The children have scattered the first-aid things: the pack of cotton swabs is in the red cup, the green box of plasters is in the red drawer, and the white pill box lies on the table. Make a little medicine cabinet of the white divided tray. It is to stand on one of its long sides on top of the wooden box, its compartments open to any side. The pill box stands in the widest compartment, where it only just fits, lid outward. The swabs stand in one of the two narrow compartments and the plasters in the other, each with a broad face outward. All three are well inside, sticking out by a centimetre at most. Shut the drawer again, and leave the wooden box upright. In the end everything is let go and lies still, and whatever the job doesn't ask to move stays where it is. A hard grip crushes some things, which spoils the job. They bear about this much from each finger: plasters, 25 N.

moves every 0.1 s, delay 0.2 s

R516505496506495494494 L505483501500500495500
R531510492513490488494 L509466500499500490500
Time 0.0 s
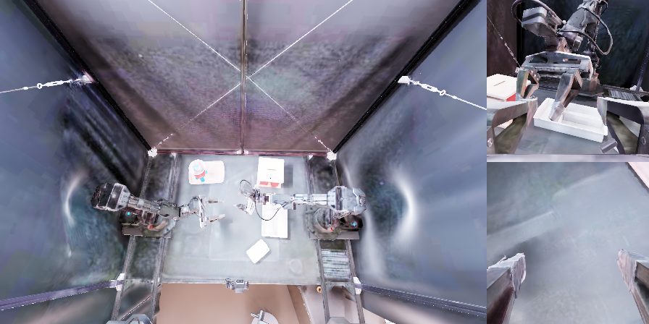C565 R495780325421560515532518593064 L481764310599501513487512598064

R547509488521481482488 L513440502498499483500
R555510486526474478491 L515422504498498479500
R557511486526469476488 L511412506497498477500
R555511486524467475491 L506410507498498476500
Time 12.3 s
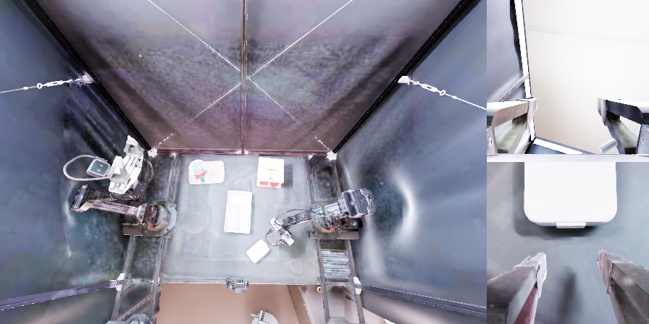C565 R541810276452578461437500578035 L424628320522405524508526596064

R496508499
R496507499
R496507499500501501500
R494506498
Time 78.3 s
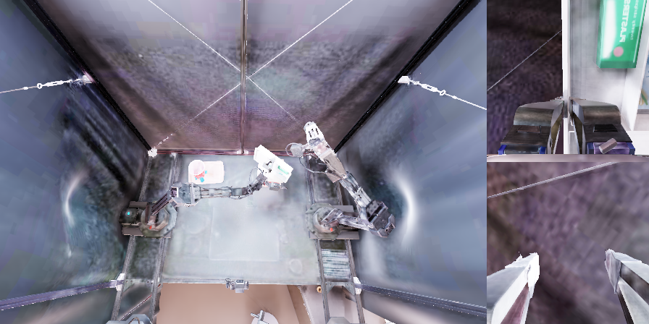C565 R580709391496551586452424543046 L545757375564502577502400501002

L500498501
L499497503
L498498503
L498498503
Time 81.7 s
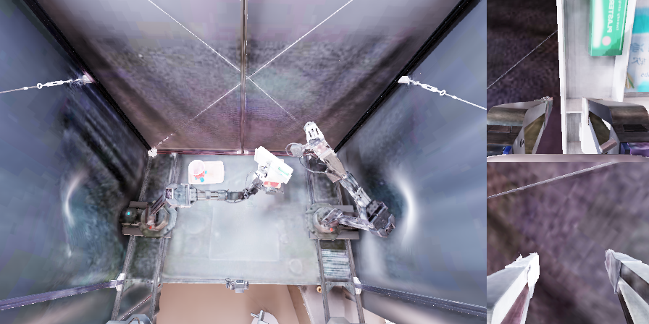C565 R580709391496551586452424543046 L539759369564503577503400501031

L494497486
L495497485
L495497484
L495497484
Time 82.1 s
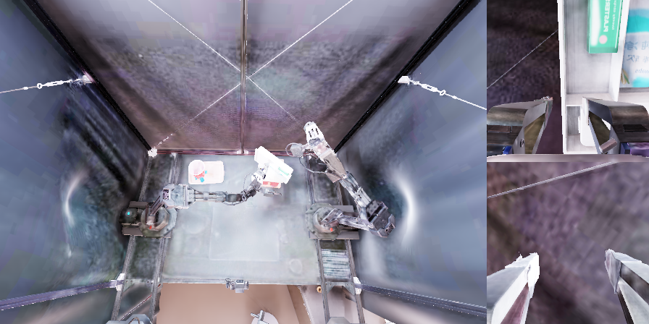C565 R580709391496551586452424543046 L537758367564503577503400501031

L495497484
L495497485
L495498485
L495498485
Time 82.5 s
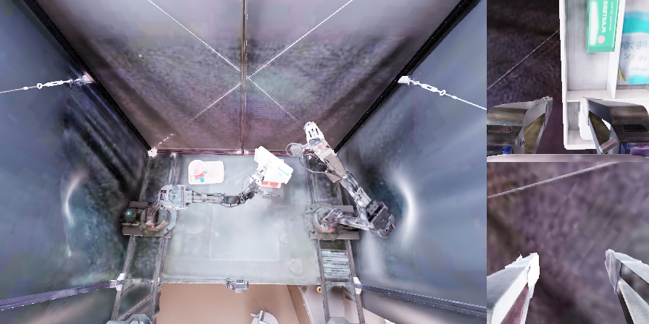C565 R580709391496551586452424543046 L534758364564503577503400501031

L497498487
L500498490
L501499493
L500499493
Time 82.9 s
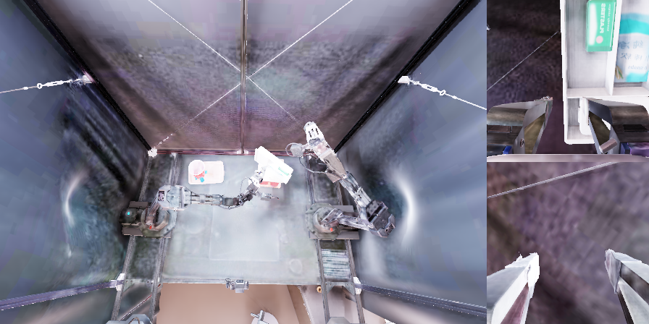C565 R580709391496551586452424543046 L533758362564503577503400501031

L500499494
L500499494
L501498493
L501499495
L500500498
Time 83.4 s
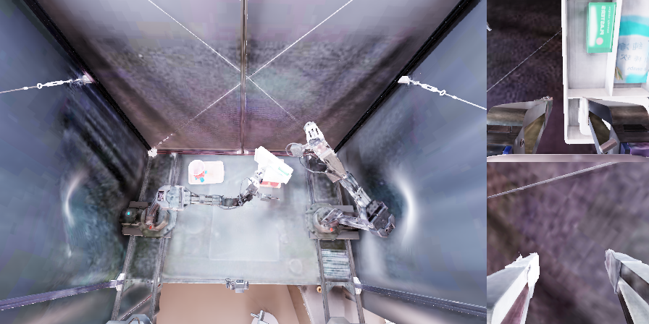C565 R580709391496551586452424543046 L533758361565502576502400501031

hold
hold
hold
hold
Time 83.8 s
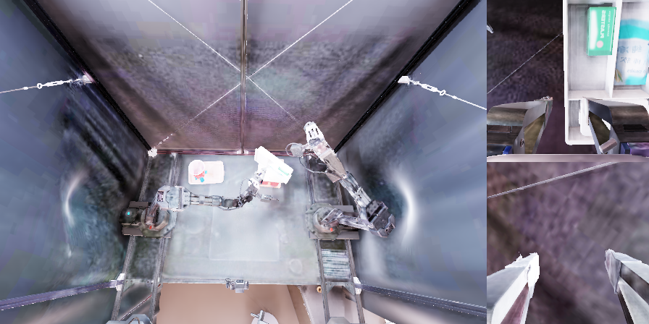C565 R580709391496551586452424543046 L533758361565502576502400501031

hold
hold
hold
hold
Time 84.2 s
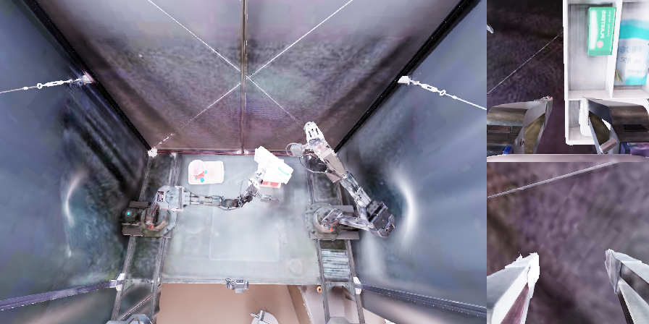C565 R580709391496551586452424543046 L533758361565502576502400501031

hold
hold
hold
hold
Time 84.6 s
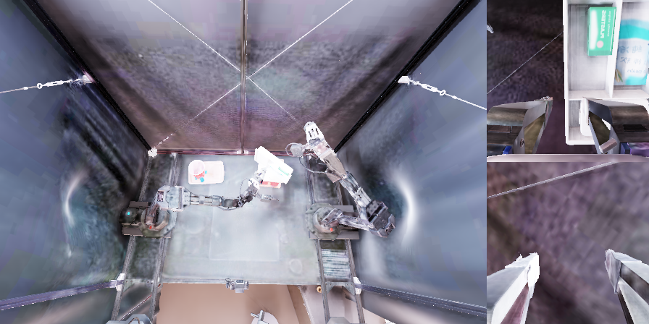C565 R580709391496551586452424543046 L533758361565502576502400501031

hold
hold
hold
hold
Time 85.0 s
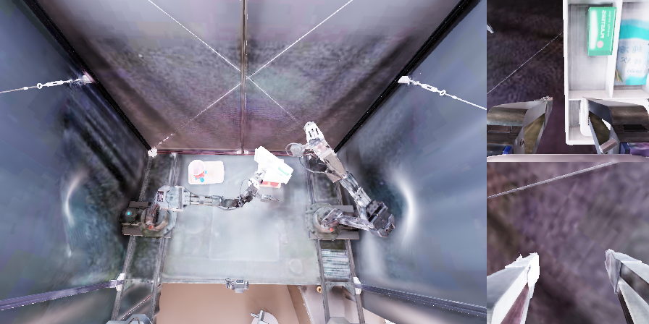C565 R580709391496551586452424543046 L533757361565502576502400501031

done
